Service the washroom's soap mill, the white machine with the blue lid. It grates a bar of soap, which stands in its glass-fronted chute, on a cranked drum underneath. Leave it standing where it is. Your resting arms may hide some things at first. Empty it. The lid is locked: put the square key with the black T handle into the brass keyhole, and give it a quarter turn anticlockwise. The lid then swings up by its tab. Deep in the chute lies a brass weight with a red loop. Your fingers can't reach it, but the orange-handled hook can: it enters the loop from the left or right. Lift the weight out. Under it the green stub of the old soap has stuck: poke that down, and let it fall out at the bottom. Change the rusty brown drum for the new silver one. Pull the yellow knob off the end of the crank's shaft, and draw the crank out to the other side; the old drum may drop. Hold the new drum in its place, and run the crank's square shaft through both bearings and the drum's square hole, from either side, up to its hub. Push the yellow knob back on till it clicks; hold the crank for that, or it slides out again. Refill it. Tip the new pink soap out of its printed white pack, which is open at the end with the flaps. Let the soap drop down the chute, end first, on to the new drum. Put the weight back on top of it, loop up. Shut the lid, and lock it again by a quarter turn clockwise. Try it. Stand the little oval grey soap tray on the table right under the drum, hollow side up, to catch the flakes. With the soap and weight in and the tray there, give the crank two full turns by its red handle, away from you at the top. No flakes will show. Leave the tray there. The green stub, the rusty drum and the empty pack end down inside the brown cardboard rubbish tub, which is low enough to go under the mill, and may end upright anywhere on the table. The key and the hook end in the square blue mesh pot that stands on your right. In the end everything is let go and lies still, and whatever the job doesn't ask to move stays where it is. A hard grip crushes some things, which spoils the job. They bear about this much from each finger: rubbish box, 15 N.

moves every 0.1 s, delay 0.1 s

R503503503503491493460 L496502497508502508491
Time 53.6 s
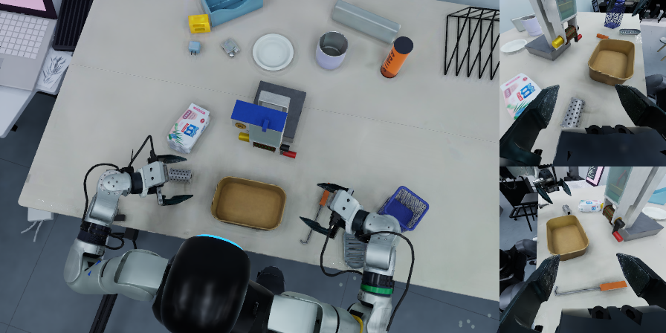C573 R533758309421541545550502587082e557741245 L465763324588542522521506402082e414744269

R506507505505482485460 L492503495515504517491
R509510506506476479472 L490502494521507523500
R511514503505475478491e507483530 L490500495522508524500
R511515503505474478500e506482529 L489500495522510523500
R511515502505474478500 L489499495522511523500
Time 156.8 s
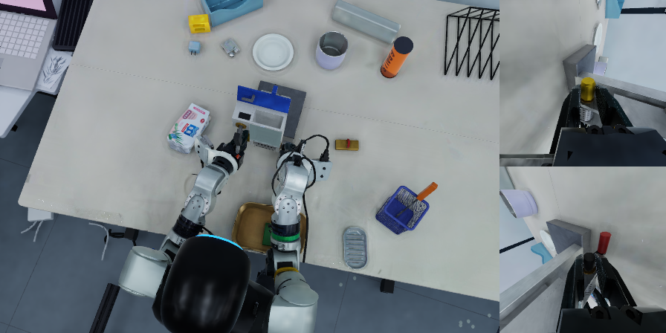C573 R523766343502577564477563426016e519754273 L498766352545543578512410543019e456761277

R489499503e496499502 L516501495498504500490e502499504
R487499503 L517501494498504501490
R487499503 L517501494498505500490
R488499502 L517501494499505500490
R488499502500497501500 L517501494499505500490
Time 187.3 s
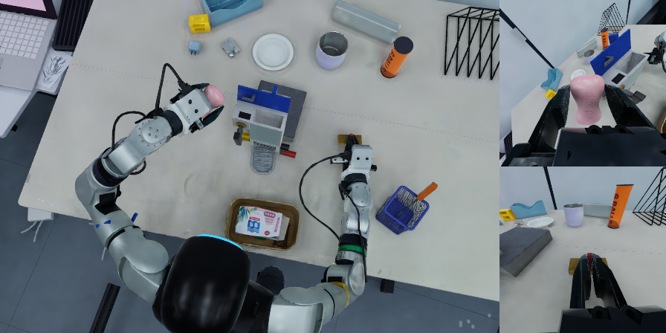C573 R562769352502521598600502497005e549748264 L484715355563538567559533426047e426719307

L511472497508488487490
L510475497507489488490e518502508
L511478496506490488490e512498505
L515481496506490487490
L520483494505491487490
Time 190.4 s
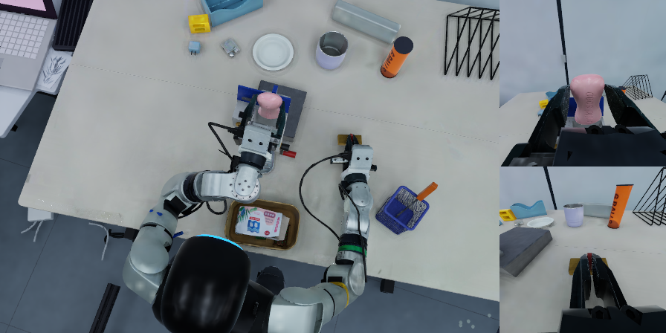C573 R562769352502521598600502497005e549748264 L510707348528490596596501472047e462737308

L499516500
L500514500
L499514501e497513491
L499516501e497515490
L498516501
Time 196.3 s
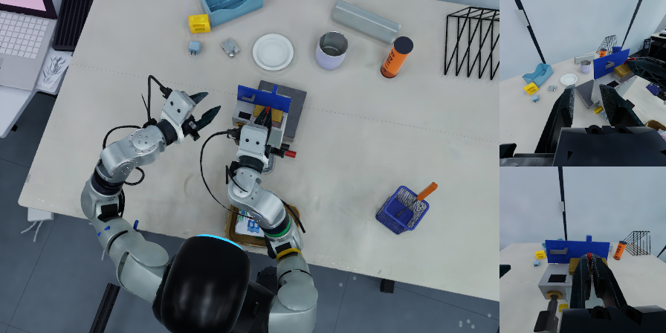C573 R510719348529504595595493471005e519746284 L481720354570527566569499428035e424731302

R501510500
R502509500
R500507498
R499507497e495506494
R499507496e493506494
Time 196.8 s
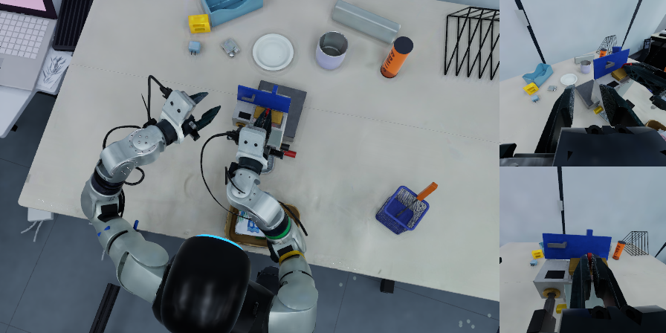C573 R510721348531503595595493469005e520747283 L481720354570527566569499428035e424731302

R498508495
R499509498496499502495
R500509500495499504495
R501507502493498508495
R502508503490498510495
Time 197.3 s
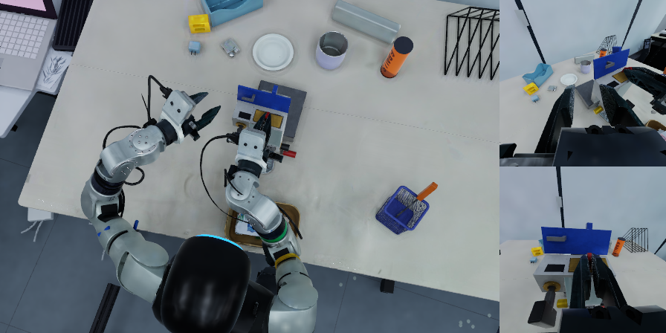C573 R509724347531507595595494469005e517748281 L481720354570527566569499428035e424731302

R502506502492499508495
R501504501496499504495
R501502500
hold
hold
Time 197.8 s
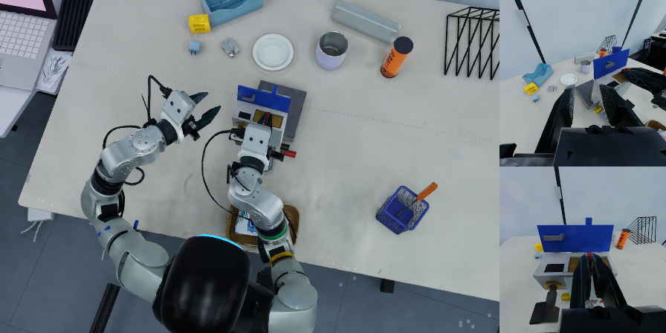C573 R510725348529516594596499471005e515747282 L481720354570527566569499428035e424731302

hold
hold
hold
hold
hold
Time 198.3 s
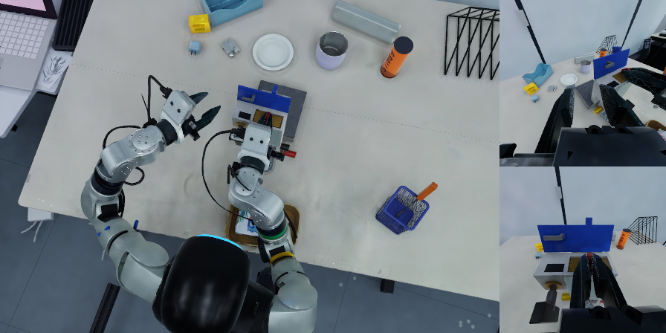C573 R510725348528516595596499471005e515747282 L481720354570527566569499428035e424731302

hold
R500501500499501500525
R500501500499501500526
R500501500499500500518
hold
hold
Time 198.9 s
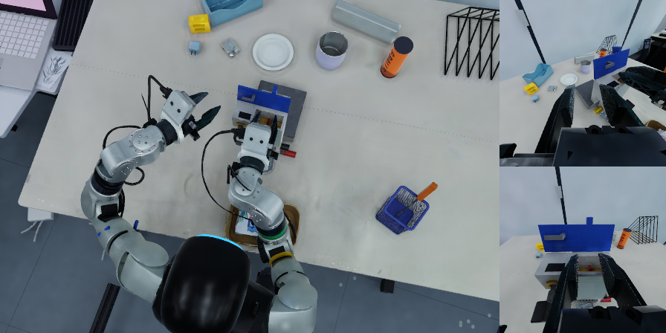C573 R510725348528517595596499472029e514747282 L481720354570527566569499428035e424731302

hold
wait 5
R503489494502498498507
R506477488503495496507
R516475488508489492500 L506498500510495497500
R523481492511484490500 L512495501520491495500
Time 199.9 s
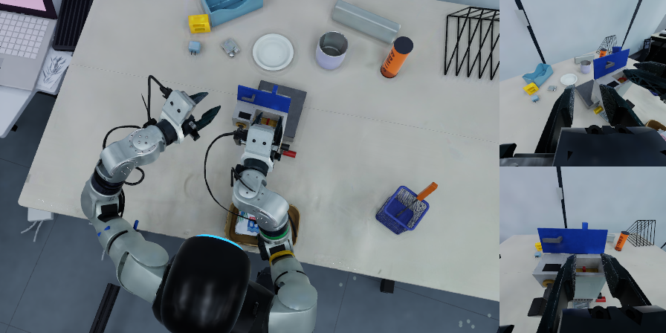C573 R512721346525514596597496475035e517746282 L482720354570526567569499428035e424732302

R525488495511483488500 L518488500526488493500
R516489495510482490500 L520482500527487493500
R513489495510483491500 L526478498524486492500
R513489495510485491500 L531476496521484492500
R513488496511485490500 L537475495511484494500
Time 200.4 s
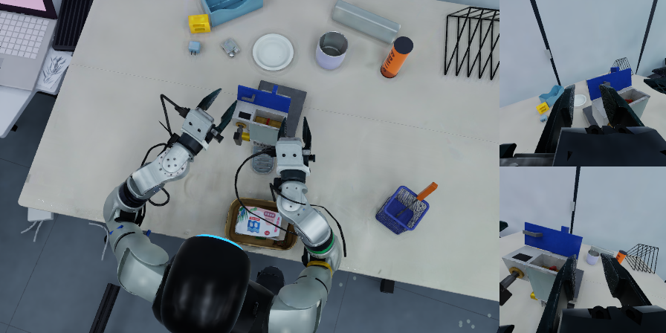C573 R524719343505501600598479495035e540747275 L491714354557493582582512444035e434742301

R513488496511485489500 L540477494503484495500
R515490495512484485500 L536491497491485499500
R517491494512483482500 L530504500482486502500
R517494492513482478500 L522514501478490505500
R516496491513481476500 L515518502478492506500
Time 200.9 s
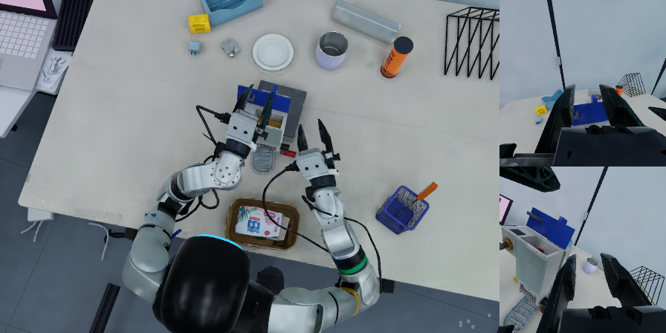C573 R531721341480493598589458516035e555742259 L507704352537493593593502463035e461738307

R511503490511482472500 L509520503480494506500
R507510489508483470500 L508520501481496506500
R499524489502484469500 L506520500483497506500
R494537489497484469500 L506519499484498506500
R489550491488486472500 L505512499490500504500
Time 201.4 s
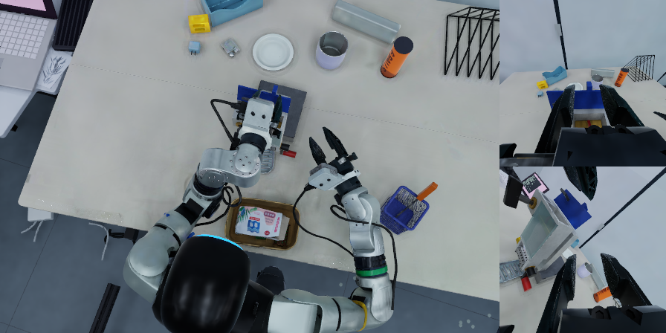C573 R534728338453501588559426533035e559738252 L510712354527524593596499473035e474733305

R487558494483488474500 L505505498496501502500
R488560497478491480500 L505500497
R492561500474494485500 L505498496
R497555501474497490500 L505498495502502501500
R501549502475498493500 L505497495502502501500
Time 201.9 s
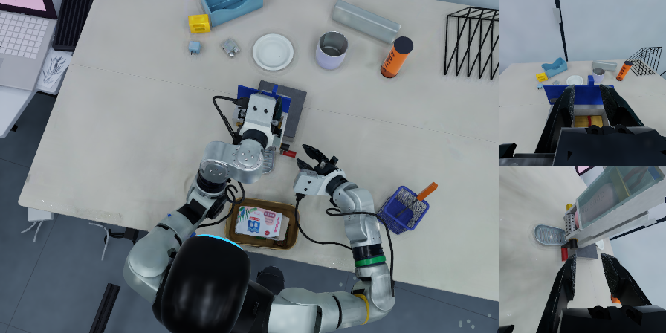C573 R527754336445542572528428564035e560737257 L510715355525532591597498474035e476732305

R506541502478499496500 L505497496
R507535503480500497500 L504499497
R507520502488500498500 L502499498
R506506501496500499500
R504497501
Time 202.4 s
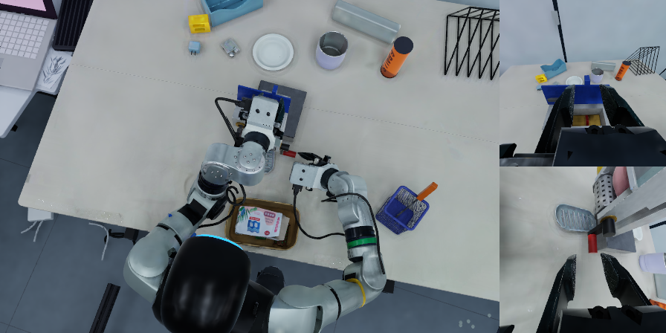C573 R528771337446564555524449583035e557738265 L511715354526531591596499473035e477732304

R501493502
R502494502
R502494502
R502494502
R502496502
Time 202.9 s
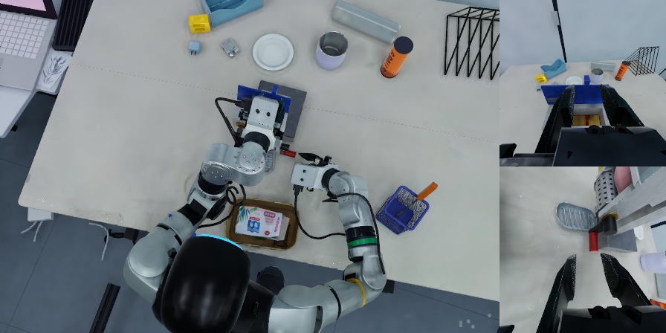C573 R528771336446564555524449583035e557737265 L511715353526530591596499472035e477732304

R501497502
R501498501
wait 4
L501501506
L503502510
L503503512
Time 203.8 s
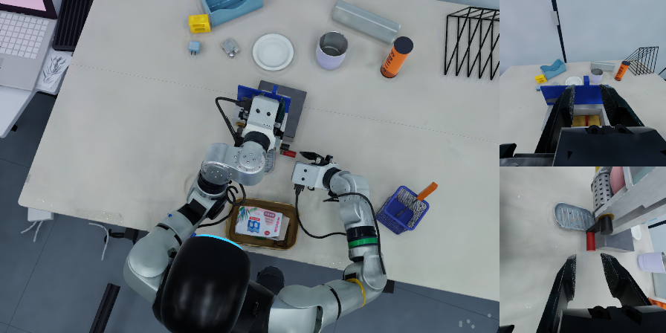C573 R529770337446563555524448582035e557737265 L511715354527530591596499472035e477732304

L501502508
L501501508
L501500508500499501500
L500501510
L500501510
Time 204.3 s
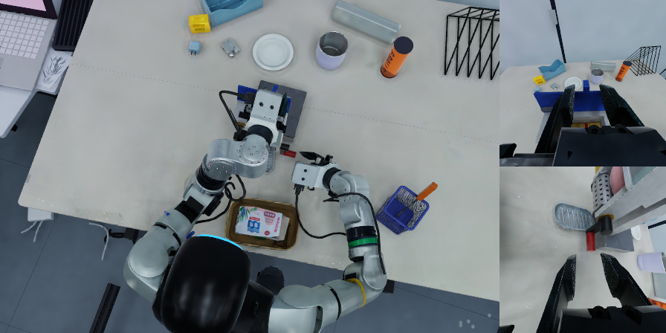C573 R529770337446563555524448582035e557737265 L513716357527531591596500472035e475730306

L500502509
L499501506500498500471
L498501504500498500471
L497500503500498500486
hold
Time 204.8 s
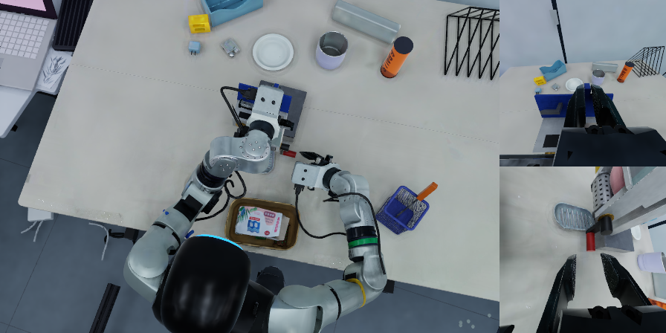C573 R529770337446563555524448582035e557737265 L513716360526531592596500473009e474730307

hold
hold
hold
hold
hold
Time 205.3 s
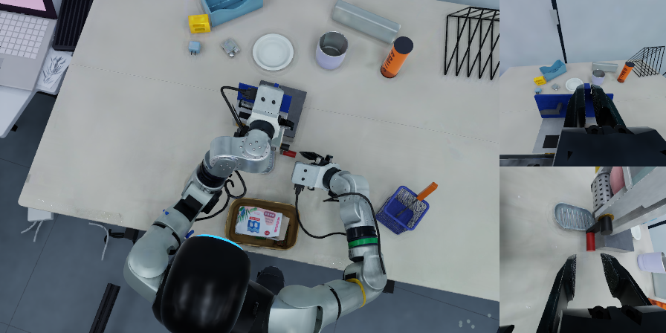C573 R529770337446563555524448582035e557737265 L513716360525531592596500473009e474730307

hold
L497497491505500499500
L494495482511500497500
L493496474516500496500
L492500472517500497500
L493506472516500497500
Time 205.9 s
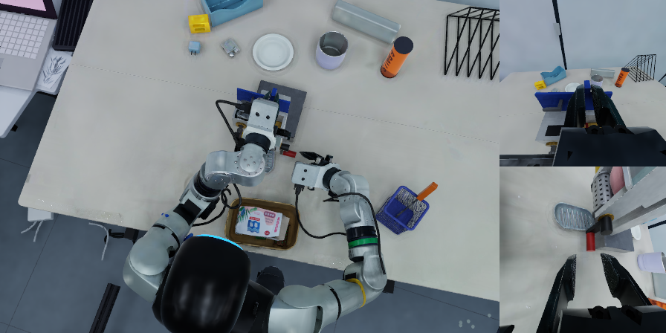C573 R529770337446563555524448582035e557737265 L512715355527520594596499472009e472735305

L493510474516500497500
L495514478515499497500
L496514483513499497500e478525484
L497514487511499498500
L498511492506500499500
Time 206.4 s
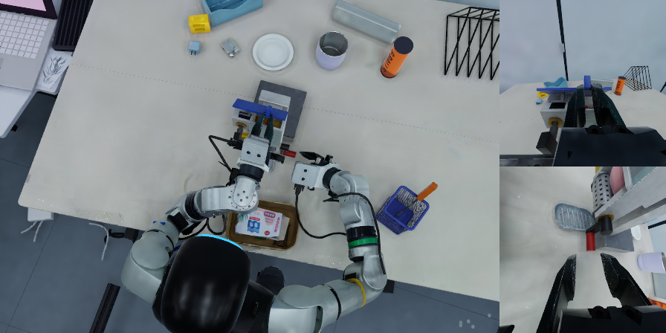C573 R529770337446563555524448582035e557737265 L509718345527496596596499472009e463748300

L499511495505500500500
L498512497504500500500
L499513497504500499500
L499513497503499500500
L498514498503499500500
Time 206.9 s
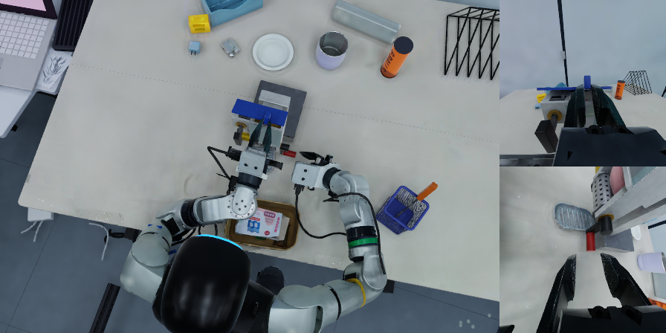C573 R529770337446563555524448582035e557737265 L508721343527483595596500472009e457751297

L498516498502499500500
L499514498501499500500
L499512500
L499510501498499502500
L499510501498499503500
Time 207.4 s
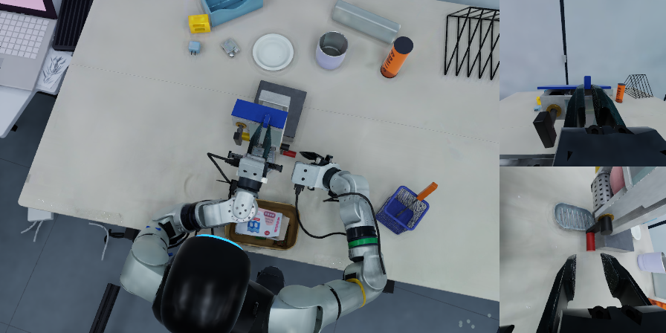C573 R529770337446563555524448582035e557737265 L508723342526477594596499473009e455753295

L499509501497499503500
L499510501497499503500
L499509501497499502500
L499507501
L499505501
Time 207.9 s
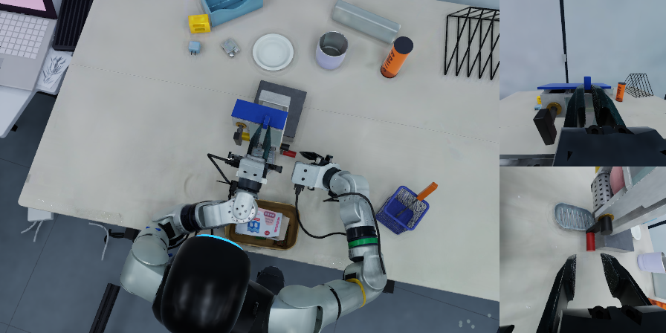C573 R529770337446563555524448582035e557737265 L508724342526478594596499473009e454753295

L499504501
L499504502
L499504502
L499504501
L499504501
L499504501
L499504502
L499504502
L499504501
L499504501
L499503502499500501513
L499503502499500501513
L499500500500500500508
hold
